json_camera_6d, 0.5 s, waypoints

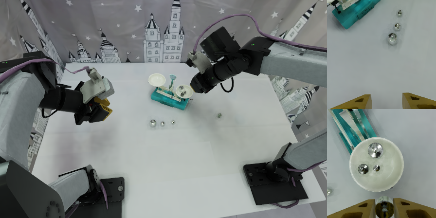R 121 -88 616, -36 16 92, 73 -57 39, 14. L -171 -4 509, 59 15 79, 41 78 -46, 25. Camera 626, 6 -52 -85
{"right": {"position": [0.121, -0.088, 0.616], "rotation": [-0.582, -0.809, -0.086, 0.729, -0.566, 0.386], "gripper": 0.014}, "left": {"position": [-0.171, -0.004, 0.509], "rotation": [0.690, -0.601, -0.403, 0.415, 0.785, -0.461], "gripper": 0.025}}

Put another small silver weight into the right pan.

{"right": {"position": [0.099, -0.093, 0.667], "rotation": [-0.612, -0.789, -0.052, 0.711, -0.578, 0.401], "gripper": 0.000}, "left": {"position": [-0.171, -0.004, 0.509], "rotation": [0.690, -0.601, -0.403, 0.415, 0.785, -0.461], "gripper": 0.026}}
